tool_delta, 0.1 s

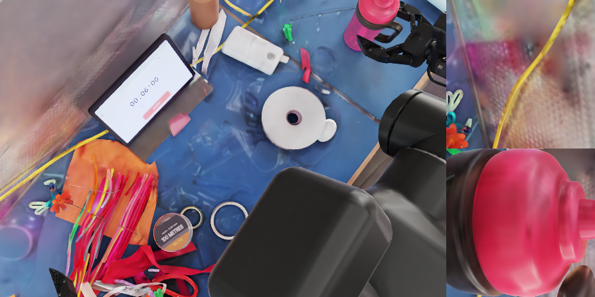R 331 1120 491, -74 34 58, 61 0 79, 94. L -377 1017 -89, -47 56 68, 82 0 57, 103. Camera 1214, 0 99 17, 100 0 0

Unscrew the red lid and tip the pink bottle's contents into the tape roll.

R501500509500500500496
